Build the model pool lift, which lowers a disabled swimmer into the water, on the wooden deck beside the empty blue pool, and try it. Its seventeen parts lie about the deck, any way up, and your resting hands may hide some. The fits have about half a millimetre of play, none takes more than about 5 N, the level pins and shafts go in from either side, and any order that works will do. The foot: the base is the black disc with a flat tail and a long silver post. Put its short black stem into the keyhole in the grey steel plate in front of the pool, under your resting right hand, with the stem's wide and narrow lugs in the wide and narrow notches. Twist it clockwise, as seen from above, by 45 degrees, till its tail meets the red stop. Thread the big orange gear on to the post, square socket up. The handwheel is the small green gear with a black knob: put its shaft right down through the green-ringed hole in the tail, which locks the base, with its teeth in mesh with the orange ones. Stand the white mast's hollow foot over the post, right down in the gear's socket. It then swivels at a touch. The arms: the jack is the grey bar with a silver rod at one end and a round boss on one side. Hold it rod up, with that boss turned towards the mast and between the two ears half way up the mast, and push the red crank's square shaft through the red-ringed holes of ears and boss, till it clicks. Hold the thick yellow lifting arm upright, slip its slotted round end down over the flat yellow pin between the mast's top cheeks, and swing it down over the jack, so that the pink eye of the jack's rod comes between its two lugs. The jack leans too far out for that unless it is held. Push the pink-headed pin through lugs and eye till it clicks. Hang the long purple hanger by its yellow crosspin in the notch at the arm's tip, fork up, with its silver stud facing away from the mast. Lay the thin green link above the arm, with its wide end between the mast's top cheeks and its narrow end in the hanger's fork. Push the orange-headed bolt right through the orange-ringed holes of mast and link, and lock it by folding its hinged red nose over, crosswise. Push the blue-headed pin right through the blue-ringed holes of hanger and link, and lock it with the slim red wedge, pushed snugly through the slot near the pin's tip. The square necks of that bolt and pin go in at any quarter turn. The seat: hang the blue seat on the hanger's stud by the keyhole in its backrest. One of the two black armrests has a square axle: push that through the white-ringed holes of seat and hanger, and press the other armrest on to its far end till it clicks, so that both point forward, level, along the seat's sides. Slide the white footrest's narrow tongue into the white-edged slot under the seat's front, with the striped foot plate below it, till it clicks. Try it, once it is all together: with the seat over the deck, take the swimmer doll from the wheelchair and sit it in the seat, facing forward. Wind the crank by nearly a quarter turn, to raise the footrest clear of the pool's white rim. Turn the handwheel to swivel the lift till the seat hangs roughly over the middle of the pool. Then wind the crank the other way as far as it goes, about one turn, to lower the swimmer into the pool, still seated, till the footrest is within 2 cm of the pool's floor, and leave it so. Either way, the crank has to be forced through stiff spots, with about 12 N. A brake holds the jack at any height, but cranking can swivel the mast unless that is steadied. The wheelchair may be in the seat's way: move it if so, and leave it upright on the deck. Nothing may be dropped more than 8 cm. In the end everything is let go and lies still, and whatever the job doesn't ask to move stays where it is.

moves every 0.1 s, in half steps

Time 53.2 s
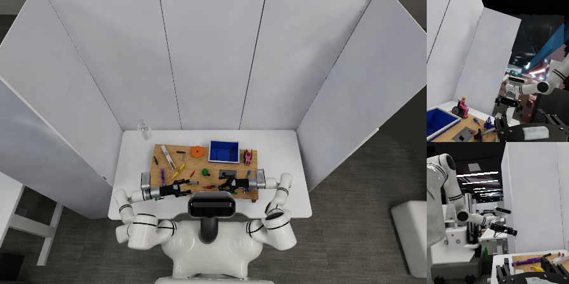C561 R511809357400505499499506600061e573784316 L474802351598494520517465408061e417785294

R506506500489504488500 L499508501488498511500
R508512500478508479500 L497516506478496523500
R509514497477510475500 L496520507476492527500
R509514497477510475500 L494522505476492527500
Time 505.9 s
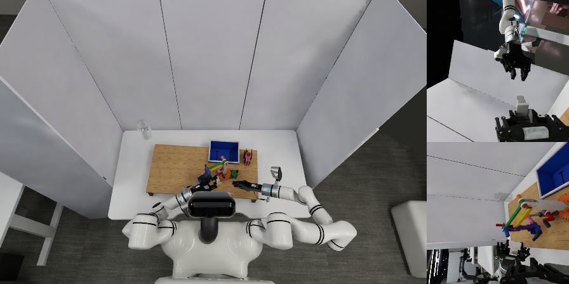C561 R528800354411536528537593497022e619749285 L508807362587479544535590473033e422787290

R467546482509486497500 L455532490477496502490
R463554477510482496500 L459530489476496501490
R458558476511480498500 L455532490474494502490
R472534485507488499500 L470522495484496501490
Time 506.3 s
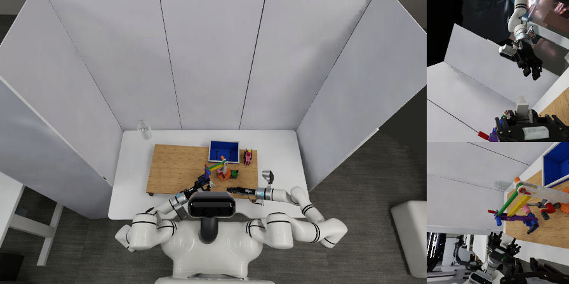C561 R521810350409537520539592508022e616757289 L500812360586487549536584460033e417785284

R472534485504490499500 L475520496484498501490
R468550480509484497500 L472524496479498501490
R460558475510482496500 L463530496476496501490e488492470
R472534485507488499500 L476520495484496501490e498496474
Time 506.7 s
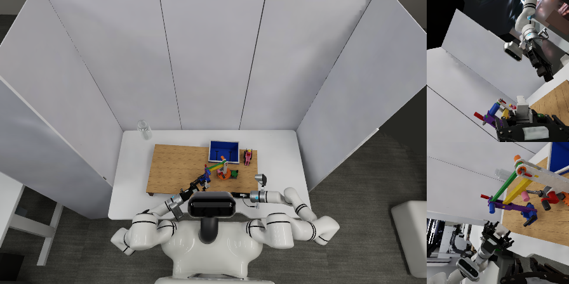C561 R516820346408538513540590517022e612764292 L494817360585494552537577449033e414783281

R472536485507488499500 L482518495486496502490
R467550482509484497500 L477522496479498501490
R459558473510480496500 L468528497474496502490
R472534485506488497500 L479516498484496501490
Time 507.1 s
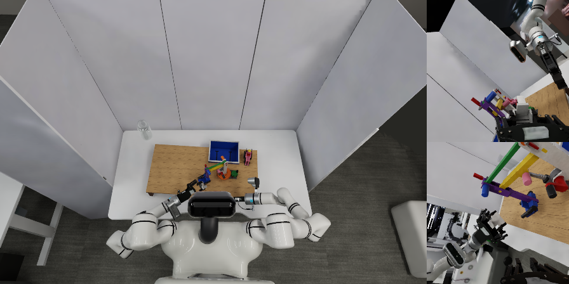C561 R510829342408540506540588527022e607770296 L489821359584502554538570439033e411781278

R471534483506488497500 L482518498486496502490
R467550479509484497500e463534516 L479522498479498501490
R460558472509482497500e454540518 L472526499476496501490
R471534483507488499500 L480516499484498501490e493494490
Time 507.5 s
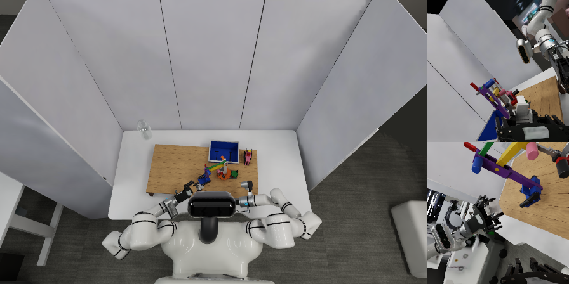C561 R505839338409542499539585536022e600775299 L485825359583509555539561431033e408779277

R470536482507488499500 L483518499484498501490
R467550479509484497500 L480524499479496501490
R460556475507482496500 L477528499474496502490
R460552477510482496500 L472534502469496502490
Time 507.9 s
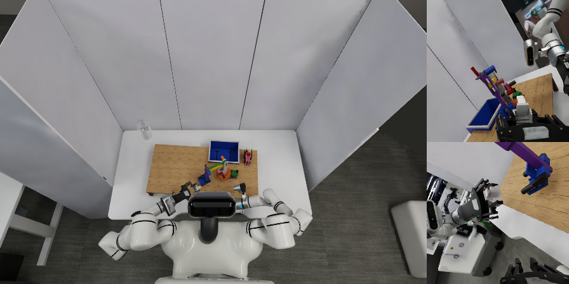C561 R499849334411544493537581545022e593780303 L481830359581519555541548422033e405777277

R460552475510482496500 L469540505465494503490
R465544478507486499500 L471544507465494503490
R470534482504488499500 L476546509463496502490
R482516489501492499500 L482552516463496502490
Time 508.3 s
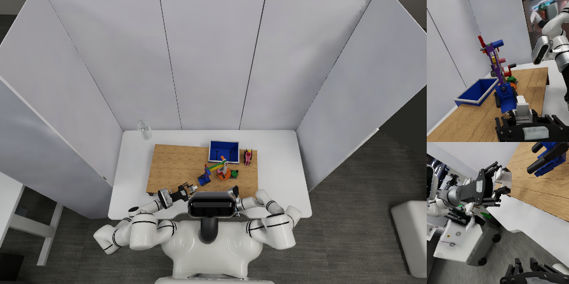C561 R494858331412547487534578552022e585783307 L476839360579534551545525414034e399773282

R490502495 L488552519467496503490
L497532514480498502490
L498526513484498501490
L498530513482496501490e506504524
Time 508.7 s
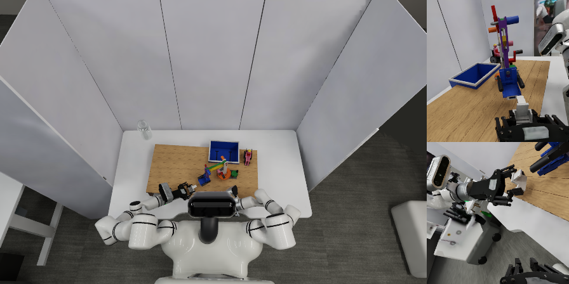C561 R493858331413547486533578553022e585783307 L475847363578543546547510412034e398772290

L499526514484498501490e508506523
L504520510489500502490
L504514507493500501490
L505508506496500501490
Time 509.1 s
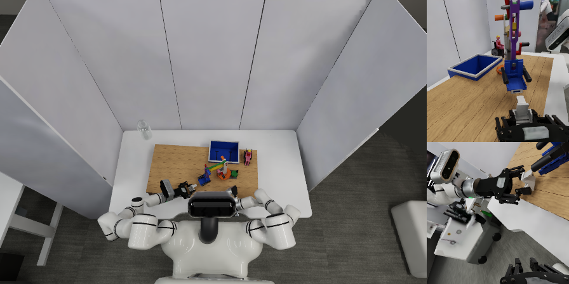C561 R493858330413547486533578553022e585783308 L475851365577547544548503412034e399773295

L508506506
L512502508497500500490
L511504506
L511504506
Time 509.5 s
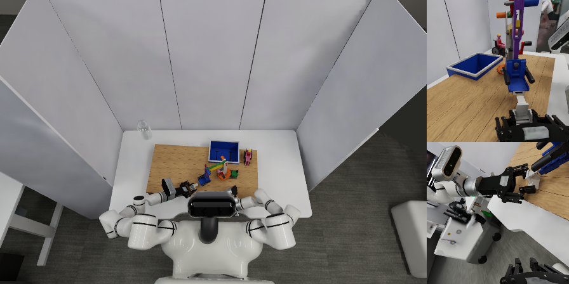C561 R493858330413547486533578553022e585783308 L477852367577548543548502412034e400773296

L510504505497500500490
L506502503
hold
hold
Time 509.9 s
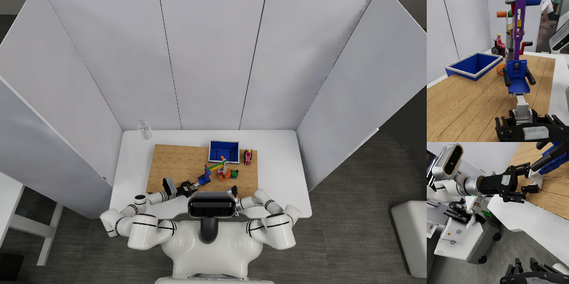C561 R493858330413547486533578553022e585783308 L478852367577548542548501412034e401773297

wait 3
L503502500500498497490
L506502500502496493490
L508500500500498494490
L508498500
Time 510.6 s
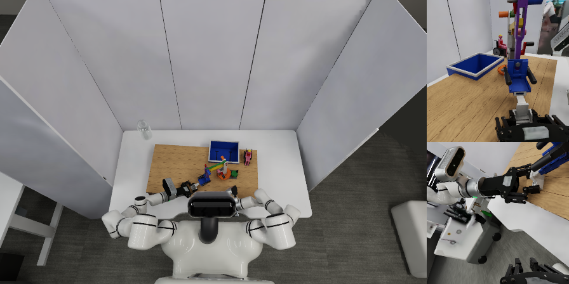C561 R493858330413547486533578553022e585783308 L478852367577546544550500413034e402775297

L507498502
L507498502
L510498502
L510496502
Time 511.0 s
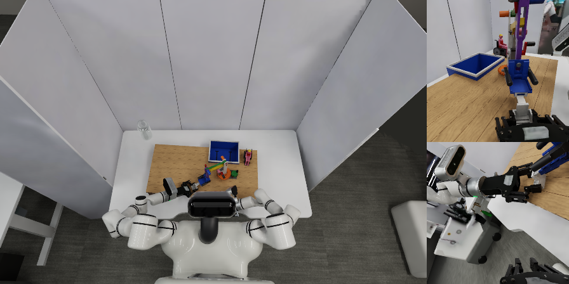C561 R493858330413547486533578553022e585783308 L479853368577546544550500413034e402775297

L514496503
L515498505
L511498503
L506498500
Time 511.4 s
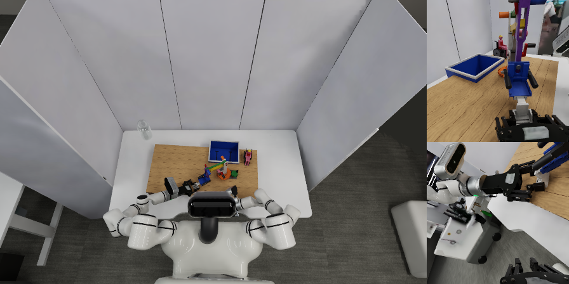C561 R493858330413547486533578553022e585783308 L480852369577546544549500413034e403775298

hold
hold
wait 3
L506498500
L511498503
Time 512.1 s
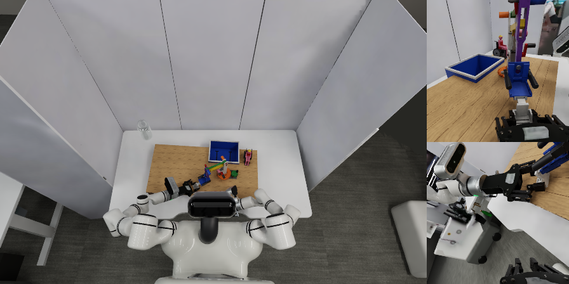C561 R493858330413547486533578553022e585783308 L481852369577546544549500413034e403775298

L513498505
L511498506
L511500506
L510500505
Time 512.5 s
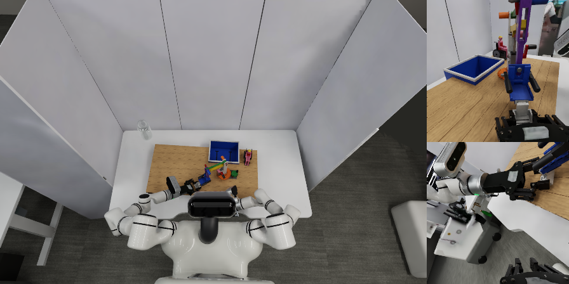C561 R493858330413547486533578553022e585783308 L483852370577546544549500413034e404776299

L508500503
L507500504
L508498503
L508498503
